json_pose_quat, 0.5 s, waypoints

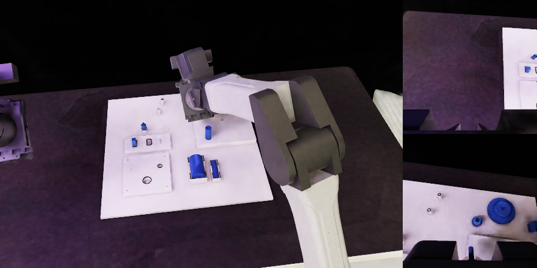R 537 -136 63, 72 -1 -70, 2 -100 4, 10. L 378 227 192, 64 0 -77, 0 -100 0, 25. Camera -128 -10 731, 67 -14 -73, -21 -98 -1
{"right": {"position": [0.537, -0.136, 0.063], "rotation": [0.015, 0.921, 0.018, 0.389], "gripper": 0.010}, "left": {"position": [0.378, 0.227, 0.192], "rotation": [0.001, -0.940, 0.001, -0.340], "gripper": 0.025}}

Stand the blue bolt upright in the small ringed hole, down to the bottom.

{"right": {"position": [0.472, -0.171, 0.095], "rotation": [0.003, 0.970, -0.008, 0.244], "gripper": 0.000}, "left": {"position": [0.377, 0.227, 0.192], "rotation": [0.002, -0.940, 0.000, -0.340]}}
